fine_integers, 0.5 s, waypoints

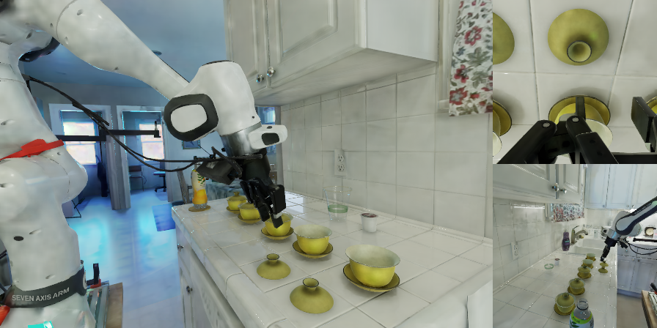R 439 -182 106, 32 3 -95, -3 100 2, 46. Camera 149 -623 280, 47 88 -9, 88 -47 -5
43915,-18229,10619,-412,28106,298,4554

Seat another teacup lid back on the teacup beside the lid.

42240,-20504,5950,-547,28434,90,4578
